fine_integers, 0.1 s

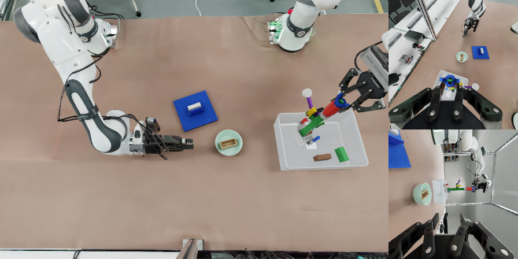R 619 6 179, 2 100 2, 0 -2 100, 58. L 557 463 382, 18 -46 -87, -93 -37 0, 31. Camera 871 50 1022, -35 -4 -94, 0 100 -4
61873,607,17925,234,21922,22273,5806,55676,46308,38200,23009,-15654,6113,3127

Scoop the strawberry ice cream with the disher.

61881,614,17907,242,21922,22279,5836,55405,46424,38188,22981,-15516,6047,4
